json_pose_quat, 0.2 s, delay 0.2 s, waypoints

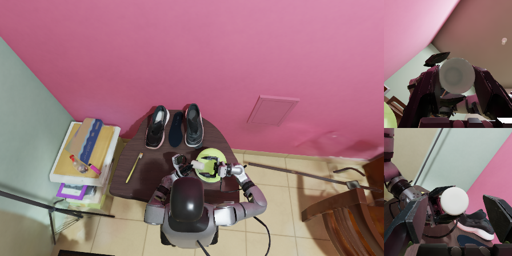R 228 -56 240, 4 99 11, 84 -9 53, 69. L 244 -18 225, 15 -57 81, -65 56 51, 38. Camera -105 9 1205, 49 -1 -87, 2 -100 2
{"right": {"position": [0.228, -0.056, 0.240], "rotation": [0.348, -0.334, -0.578, -0.658], "gripper": 0.069}, "left": {"position": [0.244, -0.018, 0.225], "rotation": [0.883, 0.306, -0.037, 0.354], "gripper": 0.038}}

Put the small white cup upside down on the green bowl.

{"right": {"position": [0.230, -0.047, 0.239], "rotation": [0.349, -0.332, -0.578, -0.659], "gripper": 0.068}, "left": {"position": [0.245, -0.018, 0.226], "rotation": [0.884, 0.304, -0.040, 0.353], "gripper": 0.024}}
